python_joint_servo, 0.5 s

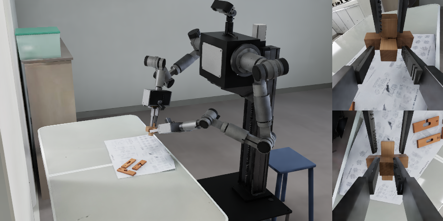R joints 155 -109 -125 -67 26 113 -68, 404 2 151, 21 14 -97, 87 43 25, 18. L joints -81 -84 137 -118 -13 40 33, 403 25 121, 51 -78 -36, -86 -43 -27, 37. Camera 950 1674 864, -32 -88 -34, -94 35 0
right.servo_j([2.705, -1.903, -2.181, -1.170, 0.448, 1.969, -1.187])
right.gripper.move(0.018)
left.servo_j([-1.416, -1.459, 2.387, -2.058, -0.235, 0.697, 0.574])
left.gripper.move(0.037)

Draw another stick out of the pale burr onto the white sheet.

right.gripper.move(0.000)
left.servo_j([-1.414, -1.439, 2.389, -2.058, -0.262, 0.653, 0.590])
left.gripper.move(0.000)
